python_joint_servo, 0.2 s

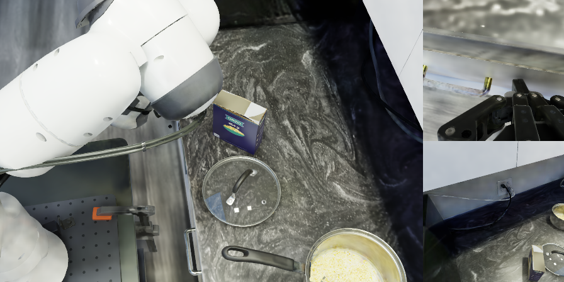R joints 11 59 41 -126 -130 128 -36, 313 433 -84, 52 18 -84, 17 -98 -10, 0. Camera 286 -337 943, 9 52 -85, 98 -18 0
arm.servo_j([0.190, 1.035, 0.710, -2.206, -2.261, 2.238, -0.631])
arm.gripper.move(0.000)

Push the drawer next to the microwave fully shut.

arm.servo_j([0.169, 1.014, 0.701, -2.208, -2.294, 2.271, -0.654])
